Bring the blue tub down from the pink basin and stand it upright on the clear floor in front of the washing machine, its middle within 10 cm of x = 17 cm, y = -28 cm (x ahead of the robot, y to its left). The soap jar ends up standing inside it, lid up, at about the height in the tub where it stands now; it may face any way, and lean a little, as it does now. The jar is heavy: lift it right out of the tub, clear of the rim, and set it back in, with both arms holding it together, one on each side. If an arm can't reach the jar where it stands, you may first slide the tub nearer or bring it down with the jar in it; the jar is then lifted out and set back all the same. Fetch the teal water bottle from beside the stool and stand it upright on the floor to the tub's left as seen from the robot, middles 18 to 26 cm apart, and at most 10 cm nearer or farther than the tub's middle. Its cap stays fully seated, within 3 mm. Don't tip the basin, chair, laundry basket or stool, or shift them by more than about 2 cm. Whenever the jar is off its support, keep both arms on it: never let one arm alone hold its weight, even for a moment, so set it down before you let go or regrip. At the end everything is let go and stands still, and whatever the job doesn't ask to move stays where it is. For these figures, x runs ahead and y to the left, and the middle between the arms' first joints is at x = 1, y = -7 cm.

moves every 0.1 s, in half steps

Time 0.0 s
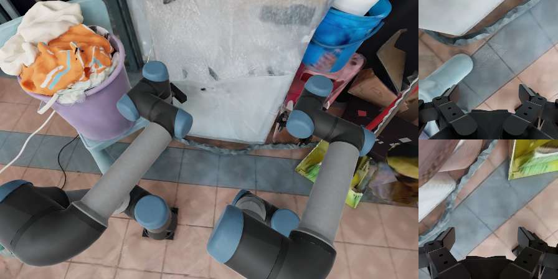C560 R587696369501600499566499425085 L461698383498600499568501427085

R508488501501492494460
R515476505504484488460
R525458508506472479460
R531448509506464475464
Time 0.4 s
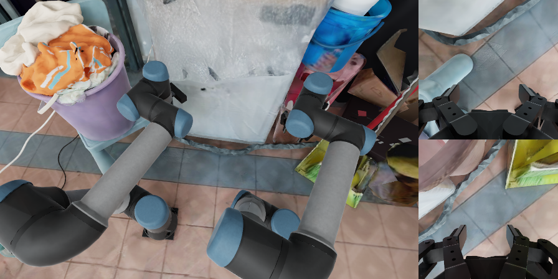C560 R590691370509600502574494433050 L461698383498600499568501427085

R535438510507458469479
R537434510509456469489
R539432511510456467500
R539432511508456467500
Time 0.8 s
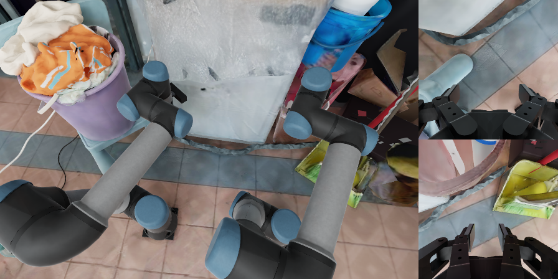C560 R597680372527596512587481455034 L461698383498600499568501427085

R539434511508456467500
R536434512508456467500
R538434513510454467500
R536436512510456467500
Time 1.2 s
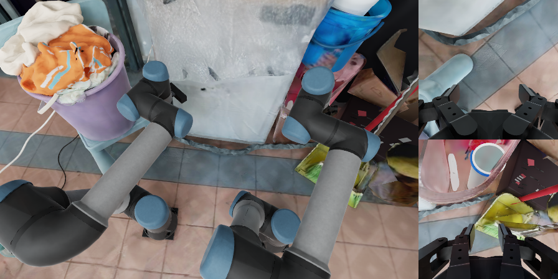C560 R604667375541587527591464479034 L461698383498600499568501427085

R537438510508456467500
R535440512507456469500
R534442514507456469500
R532444515507456469500
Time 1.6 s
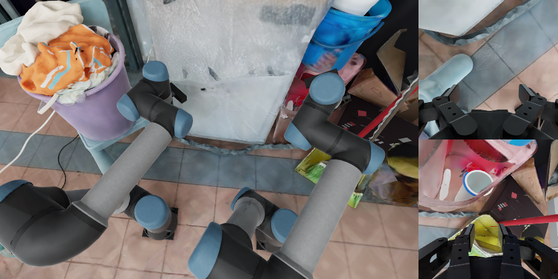C560 R611655377547576545584446501034 L461698383498600499568501427085

R530448517508456467500
R528450517508456467500
R525452518507458469500
R525452518507458471500
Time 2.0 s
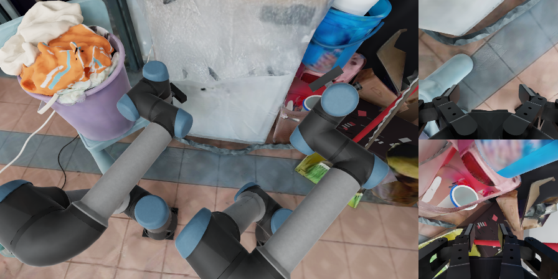C560 R616645381547563561569430519034 L461698383498600499568501427085

R523456520507458471500
R523458520507458471500
R521460522507460471500
R521458520509460471500
